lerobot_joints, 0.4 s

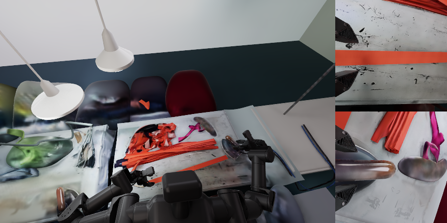R joints -7 -45 -21 -87 14 40 80, 475 -529 95, 48 33 -81, 57 -82 1, 60. L joints 15 69 -11 -156 21 65 -36, 235 161 61, 12 -45 -88, -97 -25 0, 52. Camera -41 45 1209, 62 -2 -78, -4 -100 -1
{"right_j1.pos": -7.4, "right_j2.pos": -44.5, "right_j3.pos": -20.9, "right_j4.pos": -87.5, "right_j5.pos": 13.6, "right_j6.pos": 40.2, "right_j7.pos": 79.6, "right_grip.pos": 55, "left_j1.pos": 14.7, "left_j2.pos": 68.8, "left_j3.pos": -11.2, "left_j4.pos": -155.5, "left_j5.pos": 21.3, "left_j6.pos": 65.3, "left_j7.pos": -36.0, "left_grip.pos": 49}

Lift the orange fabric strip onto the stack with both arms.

{"right_j1.pos": -7.5, "right_j2.pos": -47.3, "right_j3.pos": -21.7, "right_j4.pos": -92.4, "right_j5.pos": 13.6, "right_j6.pos": 45.2, "right_j7.pos": 83.6, "right_grip.pos": 57, "left_j1.pos": 14.7, "left_j2.pos": 68.8, "left_j3.pos": -11.2, "left_j4.pos": -155.5, "left_j5.pos": 21.3, "left_j6.pos": 65.3, "left_j7.pos": -36.0, "left_grip.pos": 49}
